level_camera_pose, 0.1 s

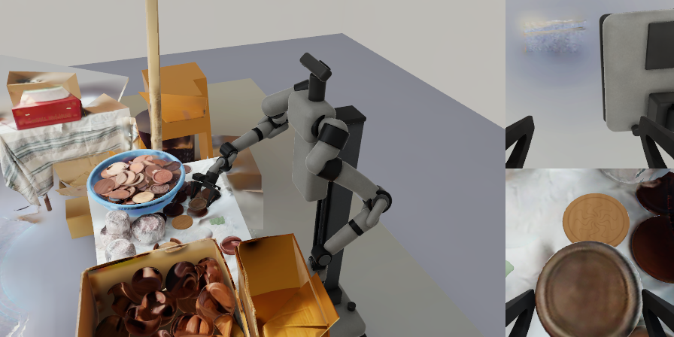R -227 1201 1507, -42 70 -58, -81 0 59, 86. L 233 1423 1148, -9 100 -2, -24 0 97, 89. Base. Camera 1256, 0 56 83, 100 0 0
R443800627458570442419500559086 L558856537491600498476500597089 B500500500

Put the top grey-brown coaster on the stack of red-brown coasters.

R447798623459570441418499557081
